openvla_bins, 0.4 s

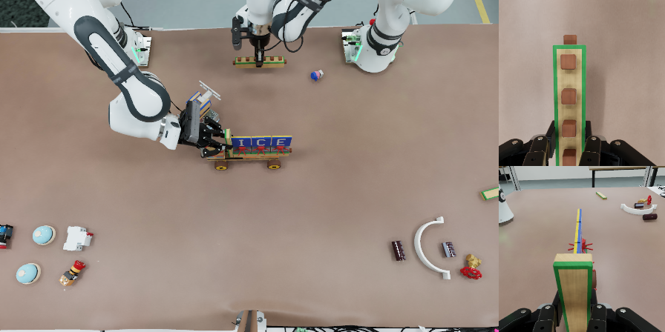R -67 -77 957, 87 16 46, 1 94 -35, 32. L 38 -415 1171, 1 32 95, -1 -95 32, 32. Camera 1038, -2 -35 -94

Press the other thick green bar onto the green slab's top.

128 128 128 128 128 128 0 128 120 91 128 129 128 0
